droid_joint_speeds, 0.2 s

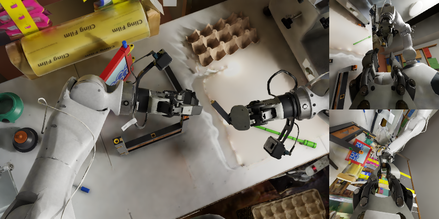R joints 108 -10 -110 -106 -104 36 -59, 358 -238 243, 19 98 -7, -46 15 87, 13. L joints 150 93 -132 -51 -120 -52 -71, 412 -165 263, -44 -88 -17, -55 11 83, 27. Camera 200 2 1063, 28 -12 -95, -39 -92 0

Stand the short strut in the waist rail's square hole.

[0.00, 0.00, 0.00, 0.00, 0.00, 0.00, 0.00, 1.00, 0.08, 0.06, 0.18, -0.05, -0.60, -0.05, -0.01, 0.78]
